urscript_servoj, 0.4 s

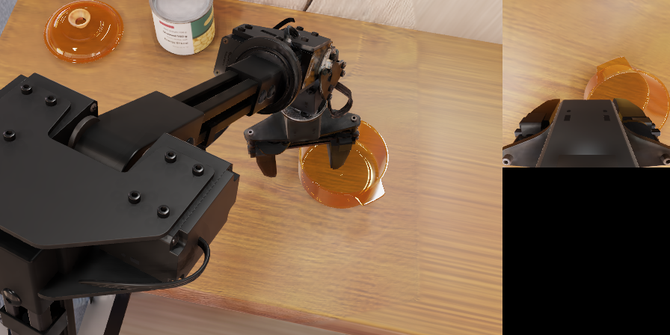R joints -15 17 20 -1 49 -35, 316 -90 40, 3 -5 -100, 34 -94 6, 50. Camera 5 -113 612, 45 10 -89, 22 -97 0
servoj([-0.2629, 0.2905, 0.3577, -0.0227, 0.8553, -0.6071])
rq_move(0)

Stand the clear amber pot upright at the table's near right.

servoj([-0.2641, 0.3154, 0.3685, -0.0227, 0.8197, -0.6066])
rq_move(255)
